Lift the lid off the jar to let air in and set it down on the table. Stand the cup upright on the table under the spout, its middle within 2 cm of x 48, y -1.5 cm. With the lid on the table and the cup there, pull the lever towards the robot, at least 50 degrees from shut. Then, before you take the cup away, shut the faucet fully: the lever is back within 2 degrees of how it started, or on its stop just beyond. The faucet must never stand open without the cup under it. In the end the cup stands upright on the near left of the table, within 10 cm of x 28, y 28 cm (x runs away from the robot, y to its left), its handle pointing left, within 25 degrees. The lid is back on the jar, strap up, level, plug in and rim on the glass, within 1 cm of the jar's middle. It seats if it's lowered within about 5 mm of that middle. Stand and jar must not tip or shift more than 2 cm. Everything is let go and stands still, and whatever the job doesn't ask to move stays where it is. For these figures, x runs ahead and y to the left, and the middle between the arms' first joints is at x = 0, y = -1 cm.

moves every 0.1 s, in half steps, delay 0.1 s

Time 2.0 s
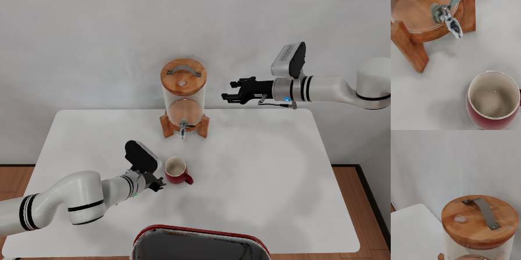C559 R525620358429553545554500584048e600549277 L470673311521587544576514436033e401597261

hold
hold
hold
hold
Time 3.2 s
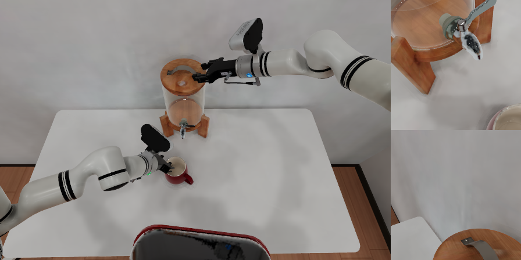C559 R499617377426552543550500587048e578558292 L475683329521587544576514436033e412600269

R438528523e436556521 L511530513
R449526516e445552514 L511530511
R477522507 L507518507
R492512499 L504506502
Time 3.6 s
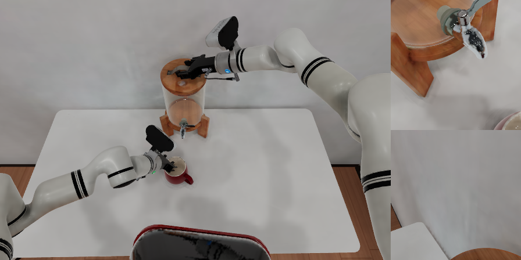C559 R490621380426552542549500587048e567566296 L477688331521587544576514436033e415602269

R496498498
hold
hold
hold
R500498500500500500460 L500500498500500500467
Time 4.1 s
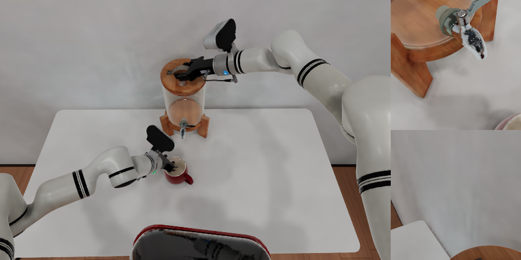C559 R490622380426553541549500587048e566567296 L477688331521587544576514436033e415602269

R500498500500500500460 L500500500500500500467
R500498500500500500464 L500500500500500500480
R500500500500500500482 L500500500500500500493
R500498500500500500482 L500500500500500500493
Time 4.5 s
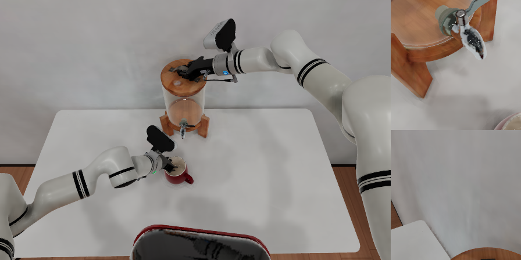C559 R490622380426553541549500587019e566567296 L477688331521587544575514436007e415602269

R500498500500500500482 L500500500500500500493
R500480500 L500484500
R500460502 L500468500
R500452504 L502458504
R500456502 L503458506
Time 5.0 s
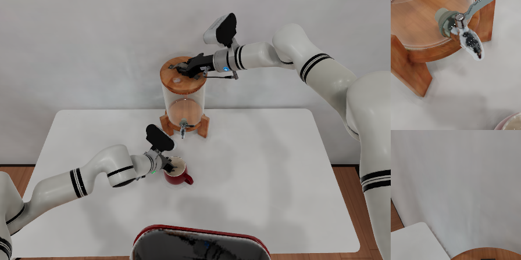C559 R489617380426553541549501587020e567564296 L477684331521588544575514436007e414600270

R500476500 L500476504
R500490500e504504500 L500488504
L500494504
R502504502 L502496504
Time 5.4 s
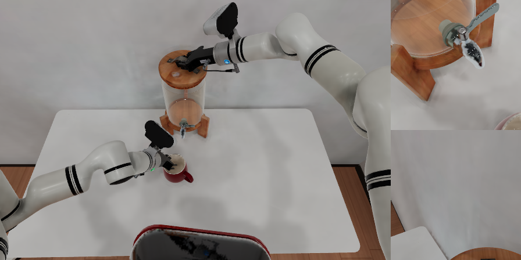C559 R489613380426553542549500587020e567562296 L477681330521588544575514436007e413598271

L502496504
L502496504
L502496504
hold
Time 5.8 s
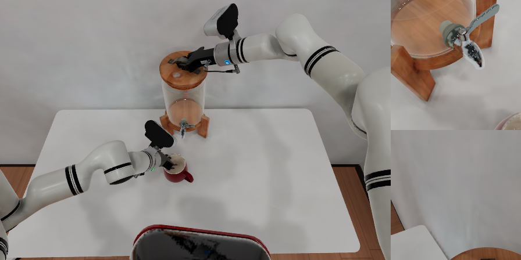C559 R490614380426553541549500587020e567563296 L477681331521587544575514436002e413598271

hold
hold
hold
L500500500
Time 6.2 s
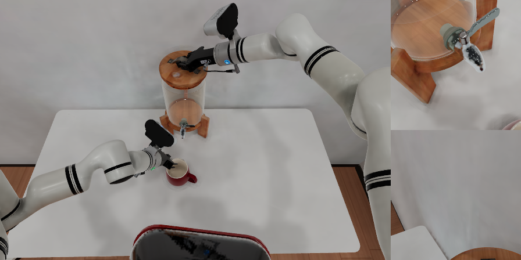C559 R490614380426553541549500587020e568562295 L477680331521587544575514436000e414598271

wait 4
R521498492500502500490 L500500500500500500533
R542496483500506500490 L500500500500500500533
R580492475500512500490 L500500500500500500525
R607488470502516500490 L498500500500500500507
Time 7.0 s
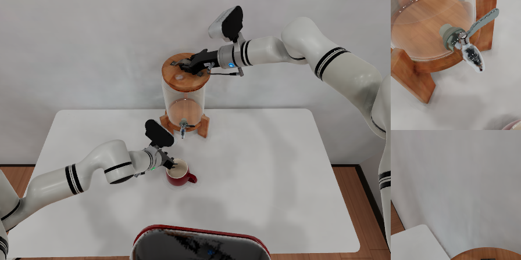C559 R494613377426553542550501587020e575559293 L478680331521587544575514436028e414598271

R625488464502518498490
R627486462502520500490
R624496460500520500490e594478423
R626512458500520500490
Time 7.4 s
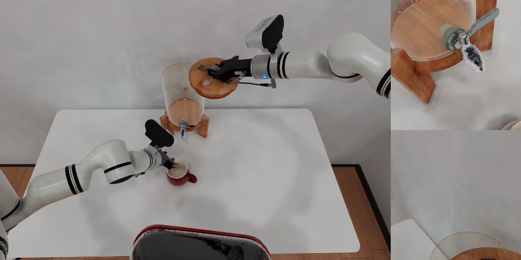C559 R518611367432552551561501579020e597552280 L477680331521587544575514436032e414598271

R611554466502520498490
R591588470498522498490
R556616476496518500490 L500504484
R531626487496514500490 L501510468
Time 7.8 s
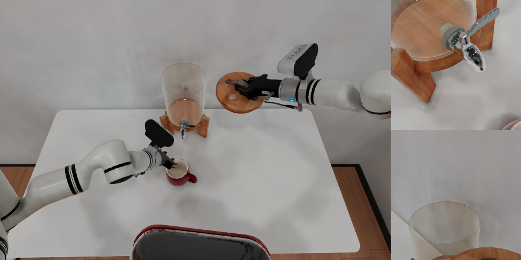C559 R535622363439552560569499572020e608557271 L477680331521587544575514436032e413598271

R513632489496512502490 L501520476
R509630491498510502490 L503526492
R511632491498512502490 L506524503
R511634489496512500490 L507524507
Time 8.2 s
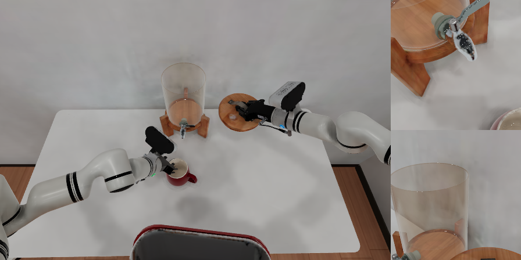C559 R539647362444552564575498566020e609577269 L478684328521587544576514436032e413601269

R507632487496512502490 L507524509
R505630489498510502490 L507524509
R502626486496510502490 L507514505
R498620484496508502490 L504504502
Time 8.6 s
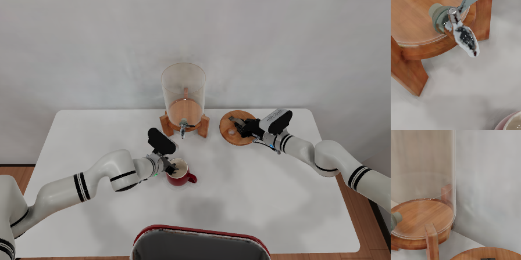C559 R543672361450553569580498560020e604600264 L478689330521587544576514436032e415603269

R493592489496504504490 L504500500
R489572487496502504490
R487546491
R489534493
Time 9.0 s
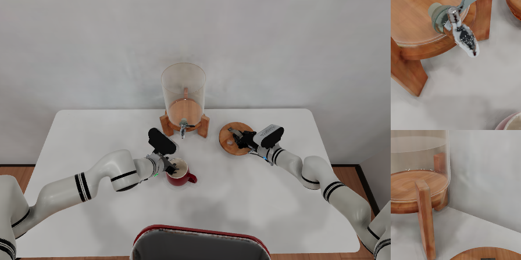C559 R543689360452553570582499557020e593614260 L478689330521587544576514436032e416603269

R491516495
R490504499
R490498499
R492498499
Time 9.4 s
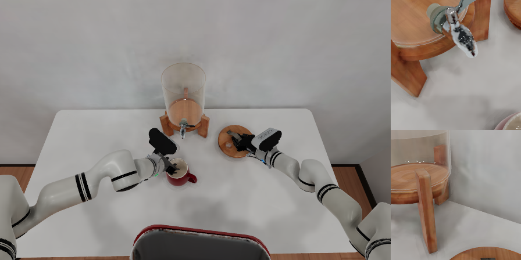C559 R543693360452553570582500557020e590617260 L479689330521587544575514436032e416603269

R494498499
R494498497
R496498498
hold
hold
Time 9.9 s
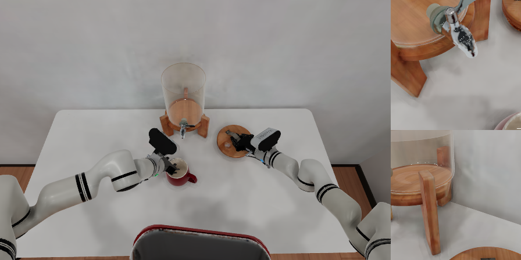C559 R542693360451553570582500558020e590617260 L479689330521587544575514436032e416603269

hold
hold
L500500500500500500468
L500500500500500500468
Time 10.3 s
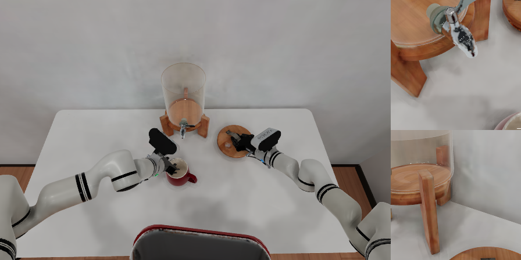C559 R542693360451553570582500557020e590617260 L479689330521587544575514436026e416603269

L500500500500500500480
L500500500500500500492
L500500500500500500492
L500500500500500500492
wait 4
L500484500
L500468500
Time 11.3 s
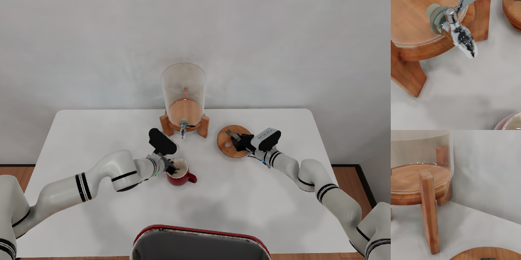C559 R542693360451553570582500557020e590617260 L479689329521587544575514436008e416603269

L500456504
L501456508
L501474506
L502488504
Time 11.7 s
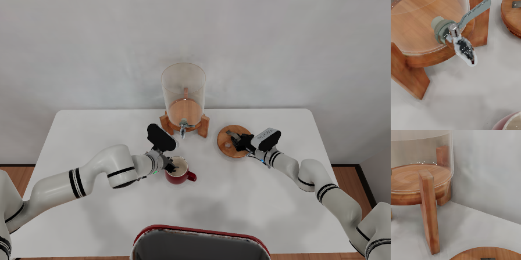C559 R542693360451553570582500557020e590617260 L478682329521588544575514436008e414600270

L502494502
L502494502
L502496504
L502496504
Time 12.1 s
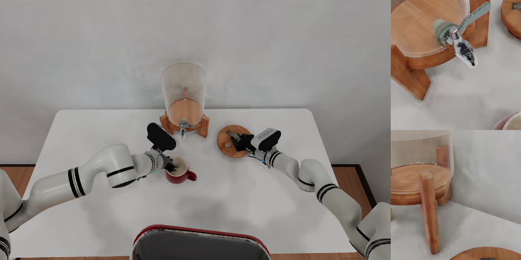C559 R542693360451553570582500557020e590617260 L479682329521588544575514436008e414599270

L502496504
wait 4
L498500502500484500493
L496502504500470500493
L500504504500458500493
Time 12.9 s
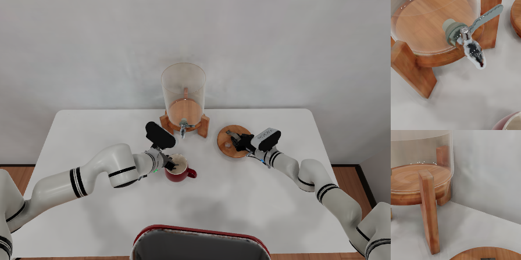C559 R542693360451553570582500557020e590617260 L478681330517587546581514443007e416601271

L500508504498448500493
L501516506498444502493
L504522504500442502493
L513522525500452502493
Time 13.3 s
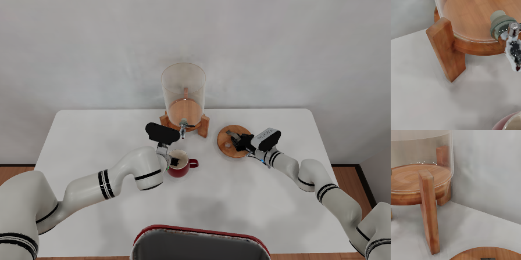C559 R542693360451553570582500557020e590617260 L477683332499587549597513479007e429606272

L519520546498460502493
L521510560500472502493
L524506556500486502493
L519510544500492500493e564464515
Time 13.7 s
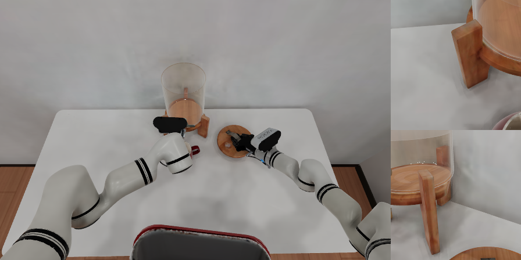C559 R542693360451553570582500557020e590617260 L479687342485588546599514505007e447605275

L514514535500494500493e557468508
L506508519
L504502504
L501502494
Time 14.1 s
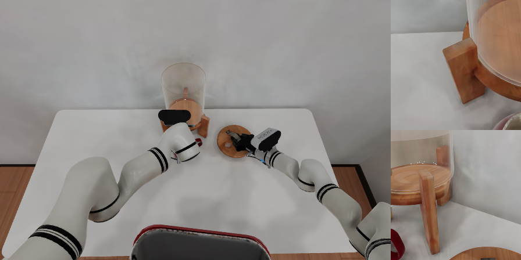C559 R542693360451553570582500557020e590617260 L481688349484587546599514509007e457600277

L500502496
L498504496
L496504496
L498502498
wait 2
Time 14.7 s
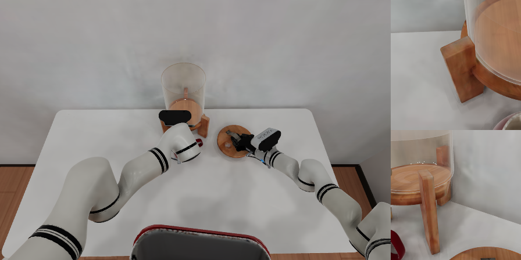C559 R542693360451553570582500557020e590617260 L481688348484587546599513509007e457600276

hold
hold
R500500500500500500514 L498500498500500500526
R500500500500500500513 L498500498500500500526
R500500500500500500511 L500500500500500500520
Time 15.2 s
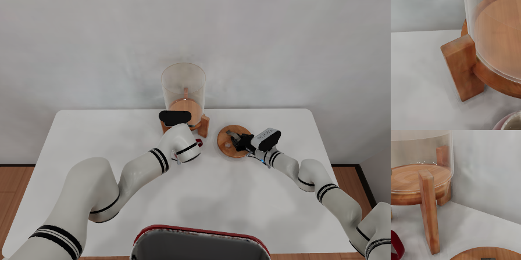C559 R542692360451553570582500558024e590617260 L481688348484588545599514508019e457600276

L500498502500500500505
hold
hold
hold
